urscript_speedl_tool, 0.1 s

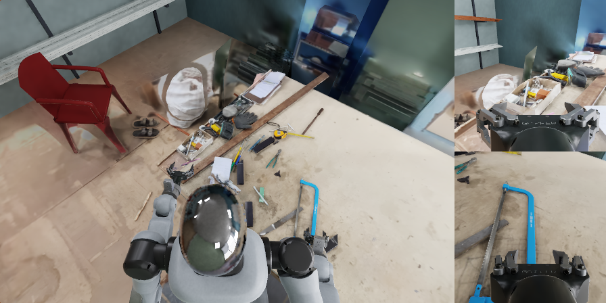R 417 1165 338, 33 66 68, 94 -17 -29, 63. L -246 1117 690, 15 28 95, 99 -3 -14, 102. Camera 1220, -1 83 56, 100 1 0

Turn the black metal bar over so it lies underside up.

speedl(in_tool([0.005, 0.000, -0.002, 0.00, 0.00, 0.00]), a=5) # right
rq_move(95) # right
speedl(in_tool([0.000, 0.000, 0.000, 0.00, 0.00, 0.00]), a=5) # left
rq_move(0) # left
